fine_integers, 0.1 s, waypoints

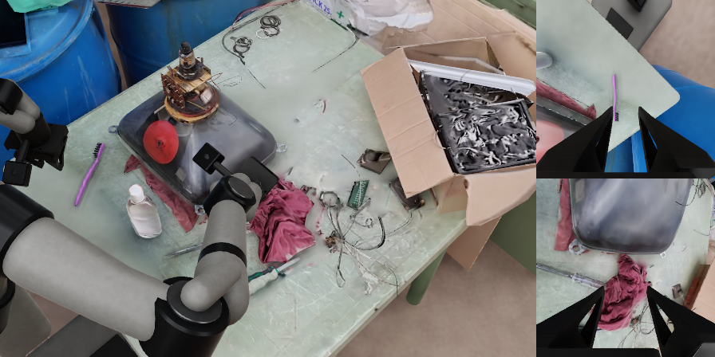R 446 -138 114, 38 38 -84, 91 0 42, 65. L 215 185 117, 3 0 -100, -58 82 -1, 37. Camera 5 -628 1086, 41 41 -82, 70 -71 0
44638,-13770,11356,20227,21996,8757,6495,21489,18455,11663,-9445,29697,-74,3724

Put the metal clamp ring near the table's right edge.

50012,-16118,10023,23741,18043,9343,6669,21503,18474,11735,-9449,29762,-44,3850
